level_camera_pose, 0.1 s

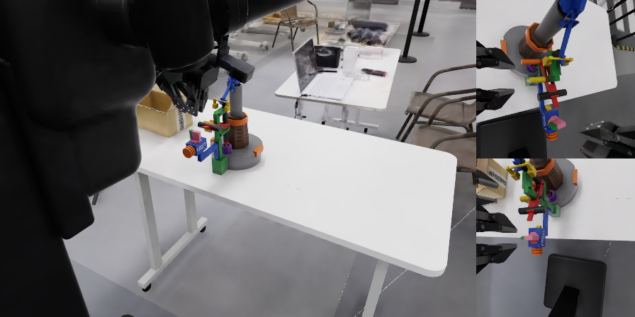R -110 366 847, -20 97 14, -48 3 -88, 19. L -151 423 1001, 52 80 -28, -58 9 -81, 32. Camera 631, 0 52 85, 100 1 0
R473591462480597514452503412019 L462606500552580472442509419032

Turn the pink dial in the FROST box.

done
